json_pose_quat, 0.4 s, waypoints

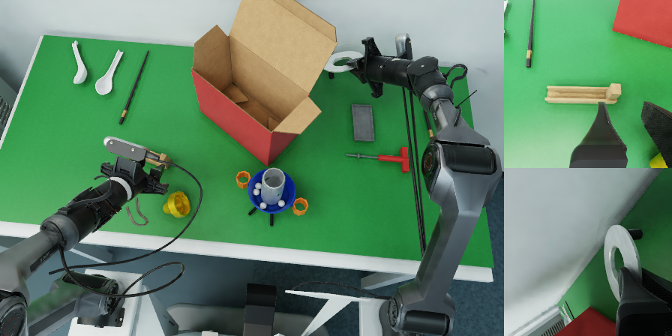R 582 -219 81, 59 47 -65, -53 -38 -76, 10. L 276 244 81, 68 -19 -71, -29 -96 -1, 42. Camera -30 1 861, 38 2 -93, 7 -100 0
{"right": {"position": [0.582, -0.219, 0.081], "rotation": [0.379, -0.812, 0.406, -0.176], "gripper": 0.010}, "left": {"position": [0.276, 0.244, 0.081], "rotation": [0.049, 0.913, -0.136, 0.381], "gripper": 0.042}}

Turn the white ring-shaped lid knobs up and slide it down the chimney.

{"right": {"position": [0.583, -0.214, 0.109], "rotation": [0.387, -0.813, 0.395, -0.181], "gripper": 0.000}, "left": {"rotation": [0.053, 0.914, -0.139, 0.378]}}
